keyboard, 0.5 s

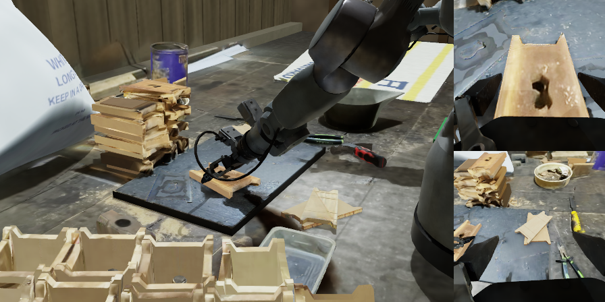R 225 303 1304, -76 56 32, 39 -1 92, 101. L -28 525 1096, -52 70 49, 69 0 72, 101. Camera 551, 0 38 92, 100 0 0

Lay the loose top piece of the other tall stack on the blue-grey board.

L> a4 r47 w8 q1
